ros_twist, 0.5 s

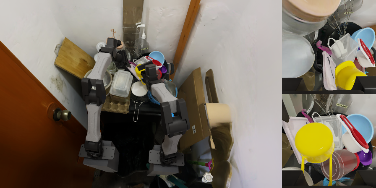R 463 -77 164, 78 15 -61, 37 -89 26, 26. L 533 79 190, 47 -45 -76, 6 -84 53, 31. Camera -130 -50 992, 50 3 -87, 8 -100 2

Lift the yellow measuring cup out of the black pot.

right_twist: {linear: {x: 0.017, y: 0.004, z: -0.014}, angular: {x: 0.00, y: 0.00, z: 0.00}}
right_gripper: {position: 0.026}
left_twist: {linear: {x: 0.009, y: -0.009, z: -0.016}, angular: {x: 0.00, y: 0.00, z: 0.00}}
left_gripper: {position: 0.030}
